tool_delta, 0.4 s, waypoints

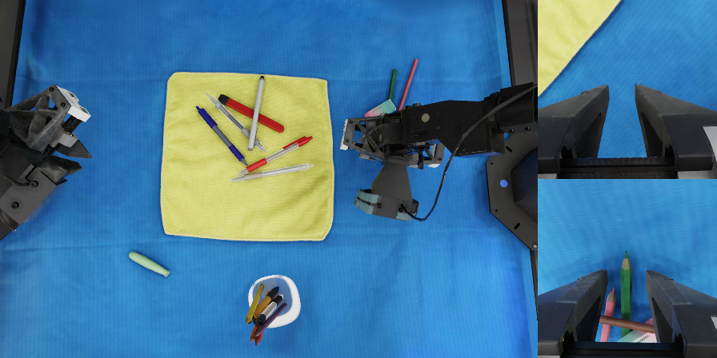R 206 777 227, 3 99 14, -98 0 20, 26. L -247 624 166, 37 93 -1, -69 27 -67, 17. Camera 791, 1 98 22, 100 -2 0

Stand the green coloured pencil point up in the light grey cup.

R500500502500500500497 L500500500500500500501
